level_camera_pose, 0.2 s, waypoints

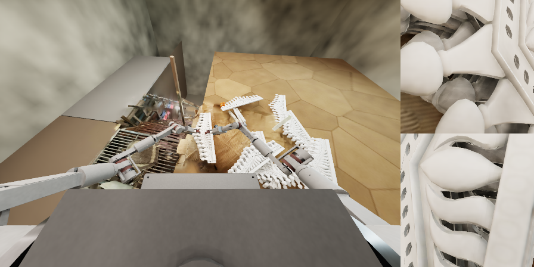R 77 824 591, -49 80 36, 87 44 21, 78. L -40 826 599, 48 80 36, 88 -44 -19, 78. Base. Camera 955, 0 81 59, 100 0 0
R519706398451580536587544521078 L490707400548580536588456481078 B500500500

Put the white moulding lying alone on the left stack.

R524706405451579537587545519076 L495707407549580536587456478078
